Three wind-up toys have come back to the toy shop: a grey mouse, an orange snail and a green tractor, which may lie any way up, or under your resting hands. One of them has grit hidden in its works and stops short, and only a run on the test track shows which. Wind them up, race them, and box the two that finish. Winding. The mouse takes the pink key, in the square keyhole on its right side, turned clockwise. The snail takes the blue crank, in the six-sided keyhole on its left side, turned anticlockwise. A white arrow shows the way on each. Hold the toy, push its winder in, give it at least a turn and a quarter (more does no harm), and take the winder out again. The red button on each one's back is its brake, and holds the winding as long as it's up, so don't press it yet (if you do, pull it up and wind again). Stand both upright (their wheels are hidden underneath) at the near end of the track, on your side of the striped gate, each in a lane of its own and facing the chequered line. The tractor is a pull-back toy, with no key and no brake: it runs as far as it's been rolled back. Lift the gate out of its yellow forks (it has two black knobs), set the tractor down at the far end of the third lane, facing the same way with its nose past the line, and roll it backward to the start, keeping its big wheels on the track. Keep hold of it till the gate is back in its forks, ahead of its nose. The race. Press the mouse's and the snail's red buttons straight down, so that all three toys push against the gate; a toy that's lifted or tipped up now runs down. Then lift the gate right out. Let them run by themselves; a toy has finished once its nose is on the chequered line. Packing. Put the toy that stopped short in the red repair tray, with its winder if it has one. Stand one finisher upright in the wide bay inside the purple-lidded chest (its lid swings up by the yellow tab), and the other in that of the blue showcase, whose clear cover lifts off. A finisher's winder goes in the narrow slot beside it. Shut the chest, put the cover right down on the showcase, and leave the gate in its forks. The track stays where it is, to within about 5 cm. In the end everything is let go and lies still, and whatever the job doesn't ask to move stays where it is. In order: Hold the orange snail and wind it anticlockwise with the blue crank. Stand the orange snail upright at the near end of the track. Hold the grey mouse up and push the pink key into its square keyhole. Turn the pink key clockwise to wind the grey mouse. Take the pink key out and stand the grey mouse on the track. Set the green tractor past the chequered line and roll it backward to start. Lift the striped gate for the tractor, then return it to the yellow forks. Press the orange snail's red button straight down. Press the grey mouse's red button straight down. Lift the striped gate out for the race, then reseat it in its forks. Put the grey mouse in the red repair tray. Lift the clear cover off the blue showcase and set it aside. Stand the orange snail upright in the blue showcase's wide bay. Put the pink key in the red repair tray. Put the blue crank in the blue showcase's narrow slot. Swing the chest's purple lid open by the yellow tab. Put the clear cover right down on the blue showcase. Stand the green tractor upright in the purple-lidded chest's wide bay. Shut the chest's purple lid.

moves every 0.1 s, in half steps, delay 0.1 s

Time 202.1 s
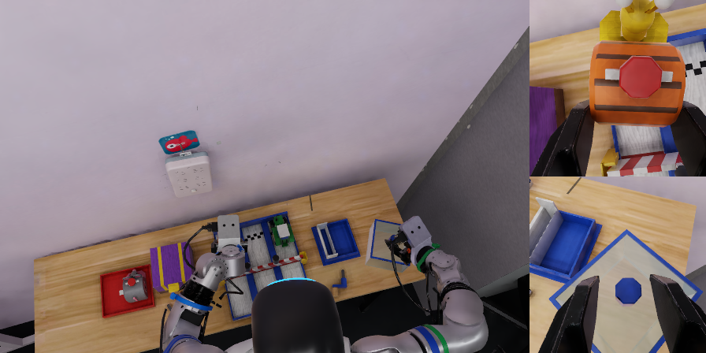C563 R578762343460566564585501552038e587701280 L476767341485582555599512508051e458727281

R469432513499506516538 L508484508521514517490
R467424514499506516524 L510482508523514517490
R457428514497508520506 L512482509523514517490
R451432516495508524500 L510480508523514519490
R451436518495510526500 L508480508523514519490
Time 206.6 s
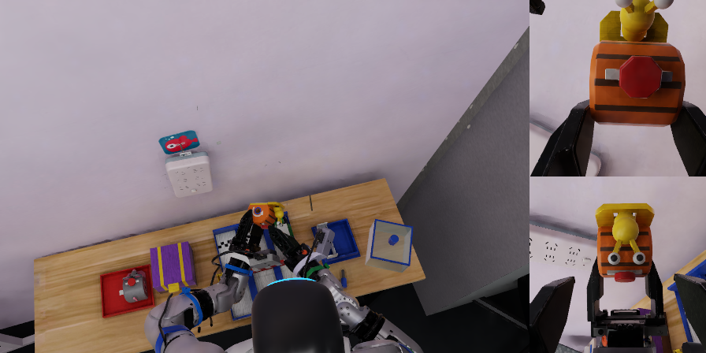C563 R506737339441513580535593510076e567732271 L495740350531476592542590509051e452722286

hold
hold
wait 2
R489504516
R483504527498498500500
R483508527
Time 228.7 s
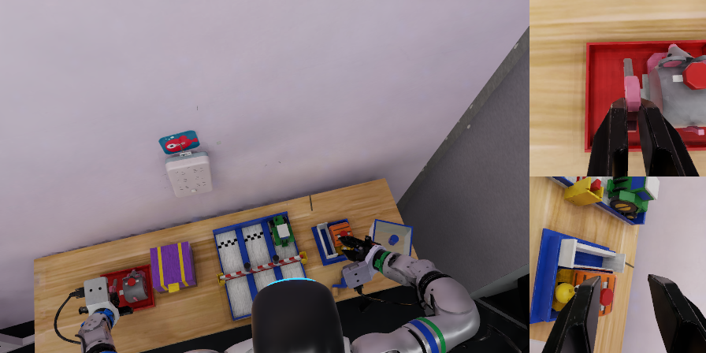C563 R546763337437557552475421556036e584703285 L405777312487577563598499521008e434711258

R492492490484532537500
R493494488484534535500
R496494490484534533500
R497494488482536533500
R501494488483536531500
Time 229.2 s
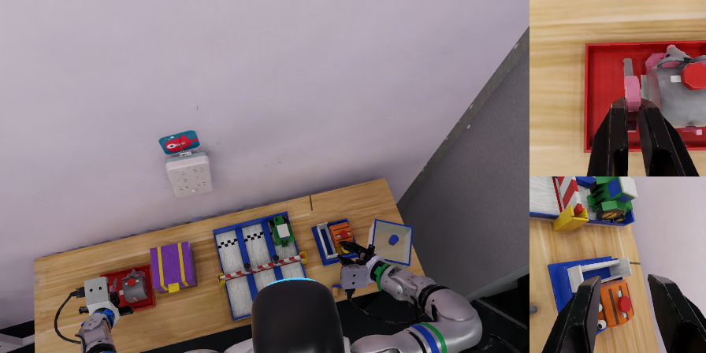C563 R544762334437548561509427568036e585705281 L406777312488577563598499521008e434711257

R501494484483536529500
R499494482485538529500
R499496482483538529500e507506470
R499498480483538527500
R501494484485538525500
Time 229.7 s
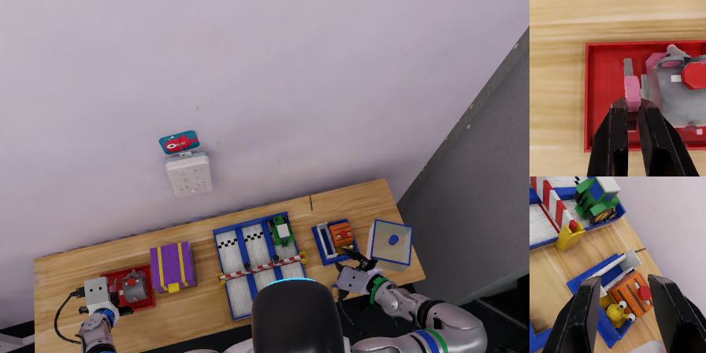C563 R544762330445545571542441569036e587706276 L406777312487577563598499521008e434711257

R495492482485538527500
R499496478481540525500
R499500474481540525500
R499502472481538523500
R497504470479540523500
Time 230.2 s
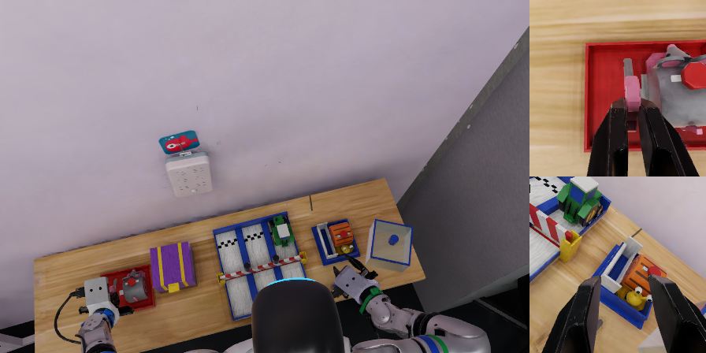C563 R545762327460545580570459559036e588707272 L406777312487577563598499521008e434711257

R495504468479540523500
R496510466477540523500
R496516464477538521500
R496522464477538521500
R496526462477540519500
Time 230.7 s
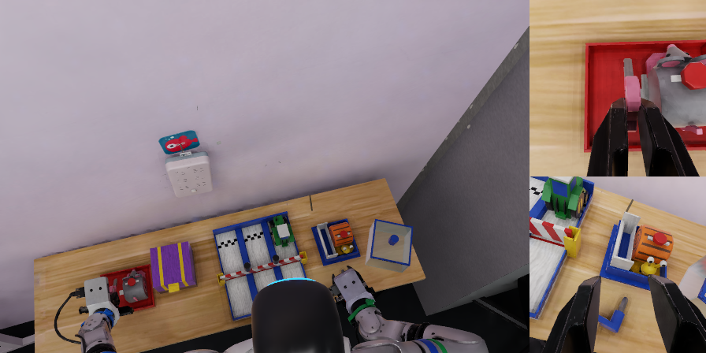C563 R545764320478553582591480537036e587710269 L406777312487577563598499521008e434711257

R498532462477540519500
R498536462477540519500
R500540462477538517500
R500540466479534513500
R501534470483526511500
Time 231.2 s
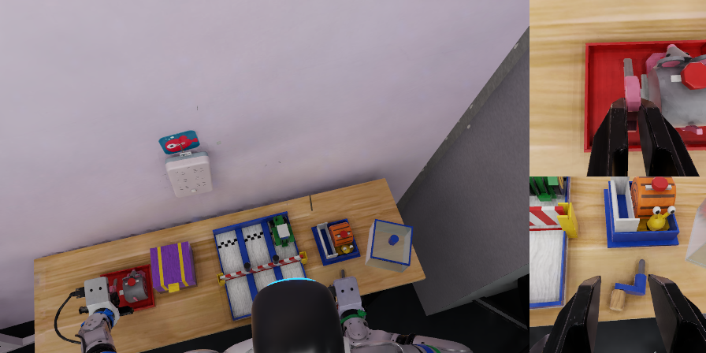C563 R545771315493563577599495514036e584717266 L406777312487577563598499521008e434711257

R501530474486522509500
R501526476488518507500
R497522478490514508500
R499520478492512506500e491514478
R497518480492512506500e491512478
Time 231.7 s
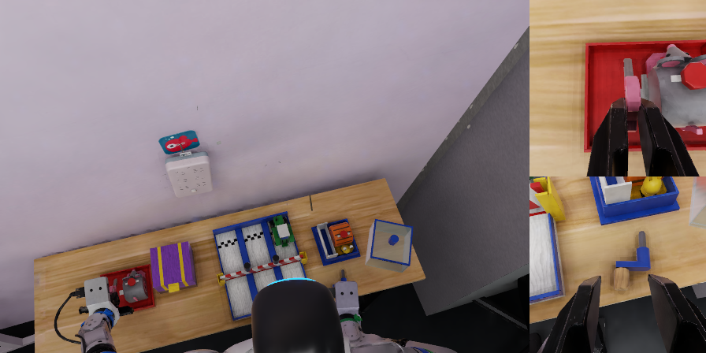C563 R545777311500569572600500500036e581721264 L406777312487577563598499521008e434711257

R497516482492510506500
R497514484492508506500
R497512482494506506500
R495508484496504504500
R495504486
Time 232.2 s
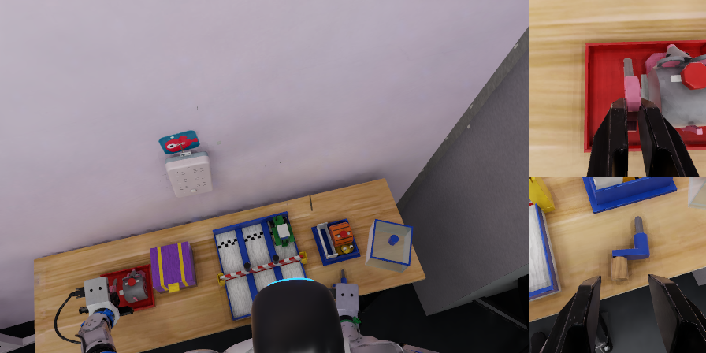C563 R546780310503572570600502493036e579723262 L406777312487577563598499521008e434711257

R493502488
R495502488
R495502488
R494500490
R494498494
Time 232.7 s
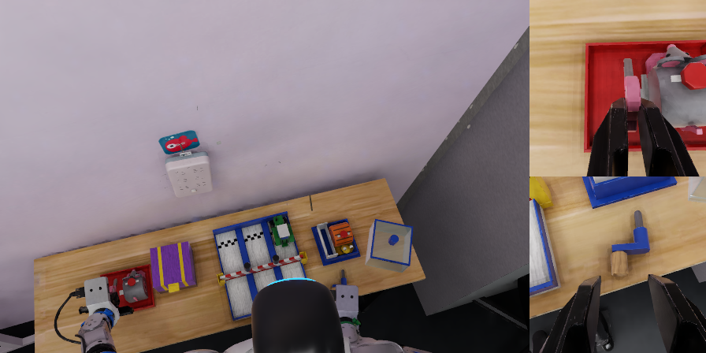C563 R545780309503572569600502493036e579723262 L406777312487577563598499521008e434711257

R496500496
hold
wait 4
R500512510498496500500 L498508500
R499522516498494500500 L496514500
R501526520498492500500 L496516500
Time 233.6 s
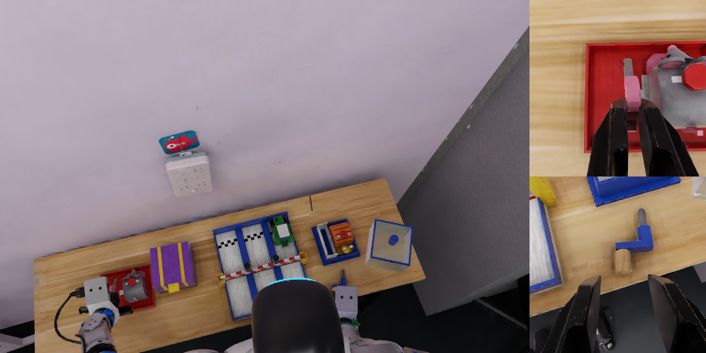C563 R545781309502572569600503494036e579723262 L405777312487576563598499522008e434711258

R503522516498494500500 L500516496
R503518516 L502516496
R503514516 L502516498
R503514518 L502514500
R503512518 L502514498
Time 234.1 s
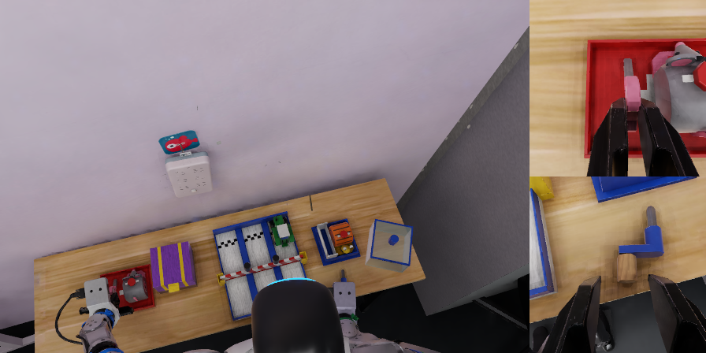C563 R544786312499573568600504498036e577725264 L404780312487576563598499522008e435714260

R503512518 L504516498
R505508514 L506514498
R504504510 L504510498
R504502508 L504506498
R502500508 L506506498498502500514
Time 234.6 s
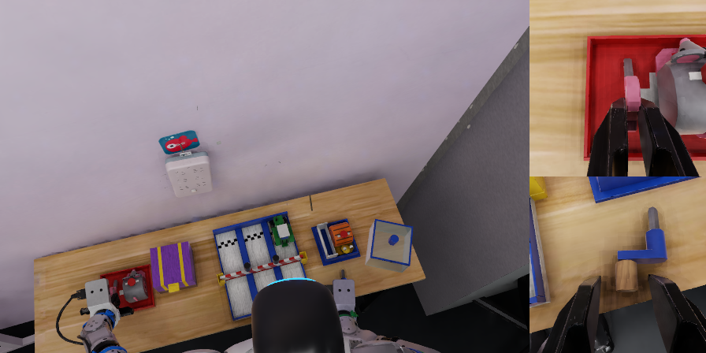C563 R544788314499573568600503498036e576726265 L404781312486576563597499522008e436715261

R502498508 L506504500498502500512
R502498506 L506506500498502500509
R502498504 L504504498
hold
hold
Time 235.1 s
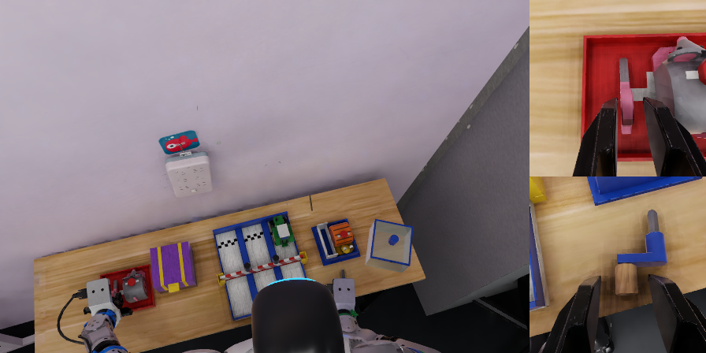C563 R545788314499573568600504497036e576726265 L405782312487577563598499521019e436715261

hold
hold
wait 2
R500500500500500498465
R500500500500500498465
R500500500500500500479
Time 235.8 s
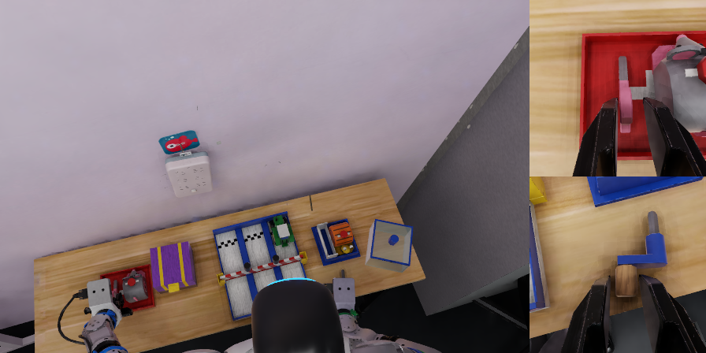C563 R545788315500573568600503497015e576726265 L405782312487577563598499521019e436715261

R498500500500500500486
R498500500500500500486
R500500500500500500486
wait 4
R500472498 L515480477506500500500
R500446498 L530460453510500502500
R498434498500498500490 L558458459524502501494
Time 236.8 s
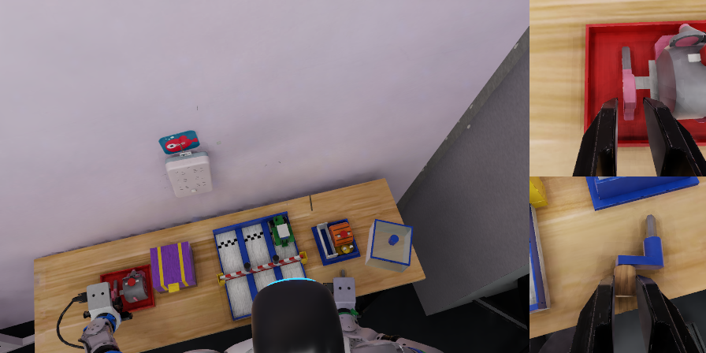C563 R545783315500573569600502498015e578724266 L406781303485579560598502522019e436714255

R496440498500494498490 L575464489538504500494
R496448498500492498490 L568474495540502502500
R495450516500486496490 L568480497540502506500
R493448532502482494490 L574484497540502508500
R494456534502482492490 L568486497536502508500
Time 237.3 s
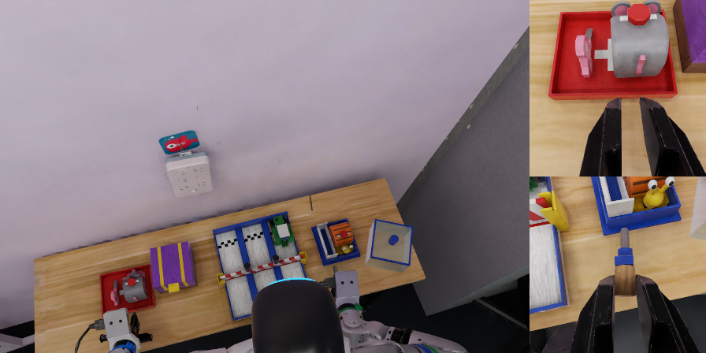C563 R544771317496572569600499507015e583717269 L421777299484560578598498521014e440712240

R494464544500486494490 L568490507534502508500
R497468560500486494490 L571492519534502508500
R497470568500488494490 L569496521532502507500
R503482564500490494490 L569494529530504507500
R503490560498492494490 L565496533528504505500
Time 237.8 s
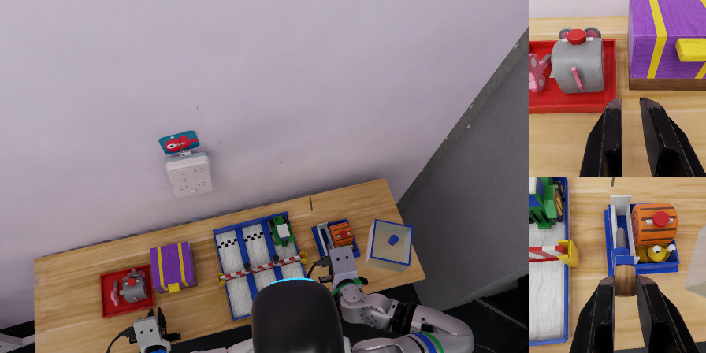C563 R542764329491571570598495518015e584713278 L435775304482539590598499520014e449721238

R505492554500496496490 L559498533524502505500
R504492546500498498490 L549500524518502505500
R505494532 L535500514512502503500
R505504526502500500490 L522502505506502500500
R503512522 L514502499
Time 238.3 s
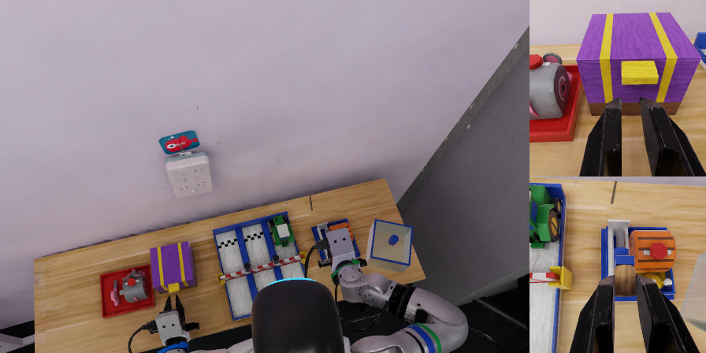C563 R542764336490573568597493522015e582712283 L443775310481527595598500520014e455727241

R505512524 L512502499
R505510522504500498490 L512500499
R503508520 L512500499
R503506520 L514500499
R503506520 L510500498
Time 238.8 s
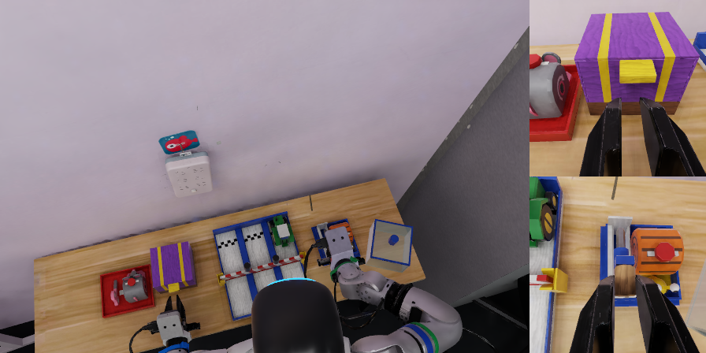C563 R542768338489573567597493523015e580714283 L444775309481526595598500520014e455728241

R505504522 L506500500
R503500518 L504500500
R503494516
R501490514
R501490512
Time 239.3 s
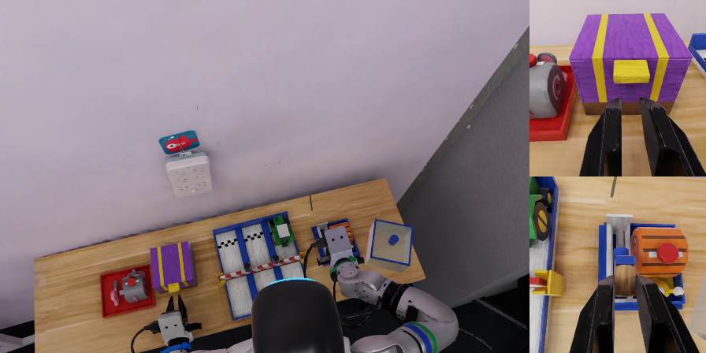C563 R542770340490573568597492523015e579715284 L445775310482526595598499519014e456728241

R501490512
R501490512
R502492510
R504494508
R502496506
R500498504
hold
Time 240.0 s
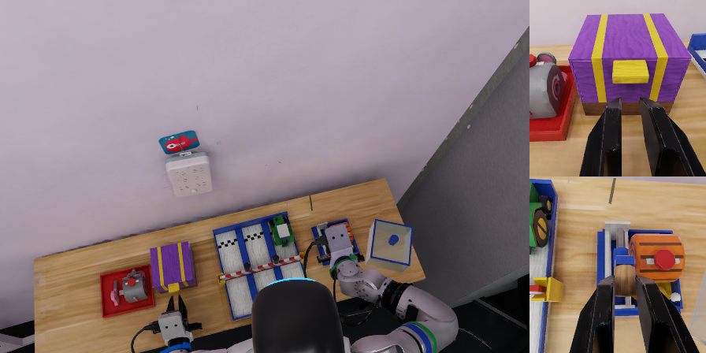C563 R543770341490572569597492522015e579715284 L445775310482526595598499519014e456728241

hold
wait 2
R500506500502498500490
R500512500
R500514500
R502520494
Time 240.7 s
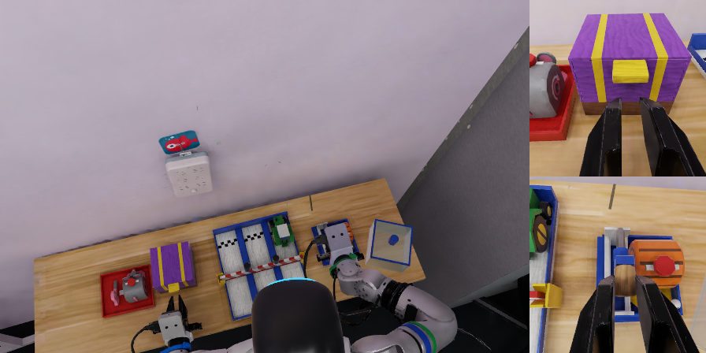C563 R542770342489570570597492523015e579716284 L445775310482526595598499519014e456728241

R502522492
R502520492
R502520494
R502522494
R502522492
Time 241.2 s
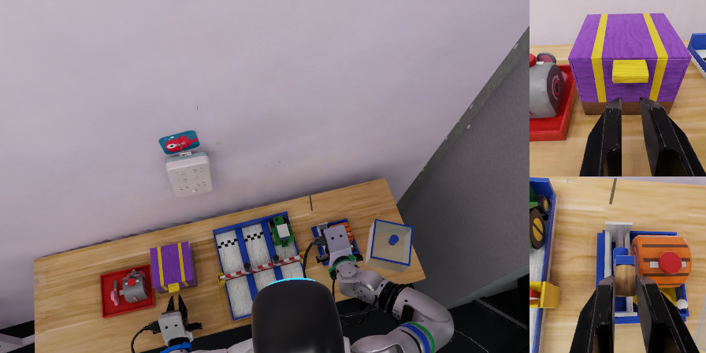C563 R542773342489570570597492523015e578717284 L445775310482526595598499519014e456728241

R504522492
R504522492
R502520494
R502514492
R502510492
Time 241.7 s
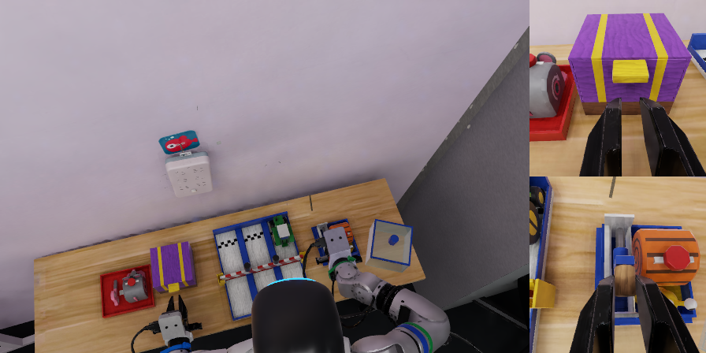C563 R542776342489570570597492523015e576719284 L445775310482526595598499519014e456728241

R502508492
R502508492
R502508492
R500506494
R500502496
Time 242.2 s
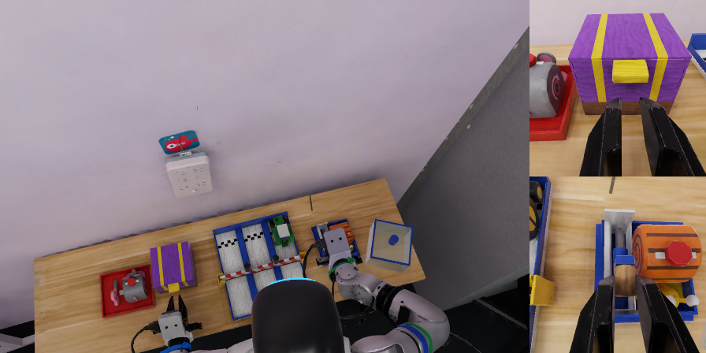C563 R543777341489571570597492523015e576719284 L445775310482526595598499519014e456728241

hold
hold
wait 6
R502502500502500500514
R502502500502500500512
R502500502502500500509
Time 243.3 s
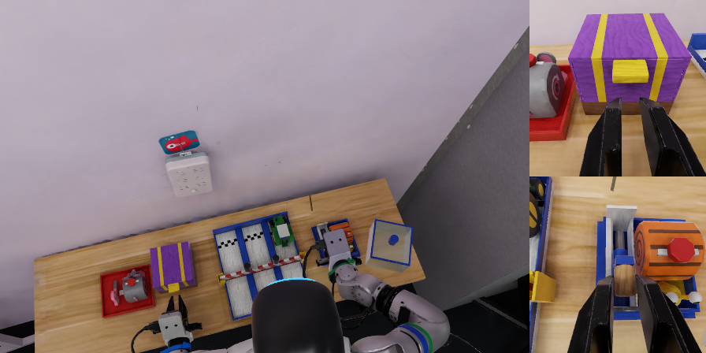C563 R542777341489571570597492523021e576719283 L445775310482526595598499519014e456728241

hold
hold
hold
L497500514
L495502528
L490490534496500500500
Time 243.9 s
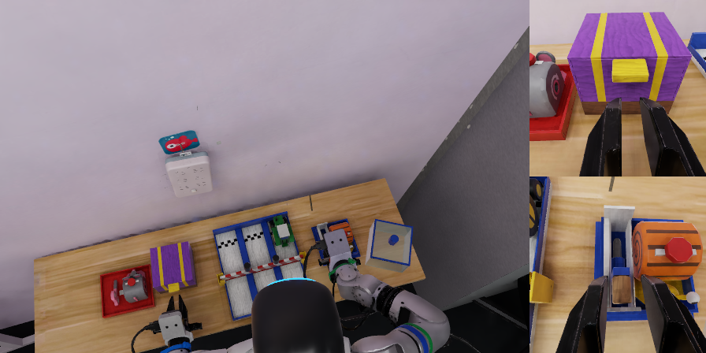C563 R543777341489571570597492523025e576719283 L445775311483526595598498518014e454727241

L489478532492498500500
L493458532486498495500
L496446536486498493500
L496440542484500493500
L496442546484498493500
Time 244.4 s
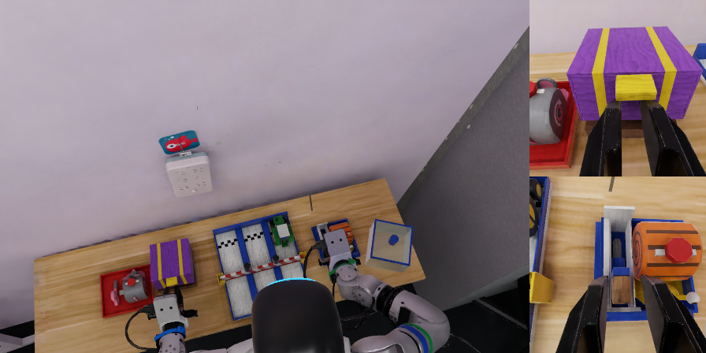C563 R543777341489570570597492523025e576719283 L443769316483536592598500518013e448722242

L494444552484498495500
L491448556484498495500
L489454560484498495500
L487458561484498493500
L490472542490498496500
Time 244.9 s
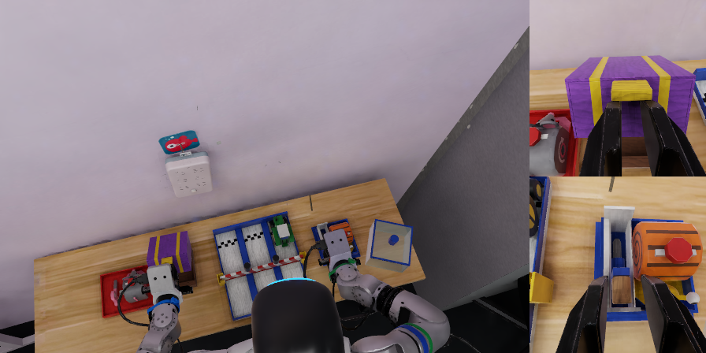C563 R543777341489570570597492523025e576719283 L441760327484549586598500518013e438715248

L488478539492498496500
L486478541492496498500
L482476547492496500500
L485482529
L485486525496498500500
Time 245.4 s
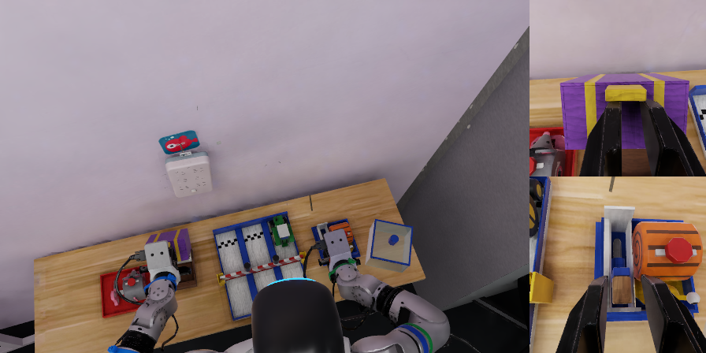C563 R543777341489570570597492523025e576719283 L441757335486557581598498518013e436714256

L485486525
L485486527496498500500
L485488523
L487488523496496500500
L487488523
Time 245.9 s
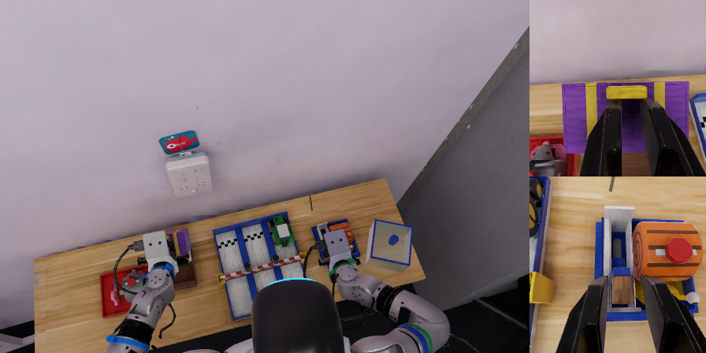C563 R543777341489570570597492523025e576719283 L440756339487560579598498518013e435714261

L487488523498498500500
L489488518
L491490512
L492488508
L492488508
